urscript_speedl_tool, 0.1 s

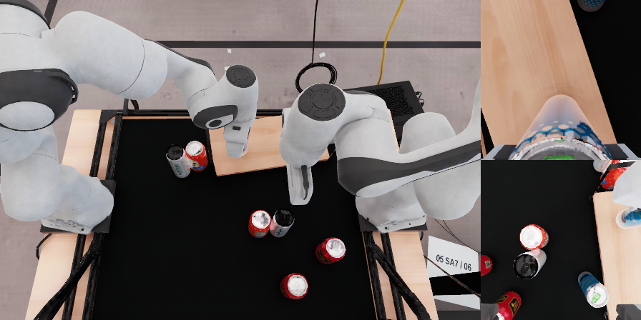R 126 699 287, -2 100 1, -4 -1 100, 77. L 6 873 472, -1 100 0, -16 0 -99, 53. Camera 1050, 1 91 40, 100 -1 0

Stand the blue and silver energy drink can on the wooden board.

speedl(in_tool([0.000, 0.000, 0.000, 0.00, 0.00, 0.00]), a=5) # right
rq_move(2) # right
speedl(in_tool([-0.002, -0.021, 0.024, 0.00, 0.00, 0.00]), a=5) # left
rq_move(215) # left
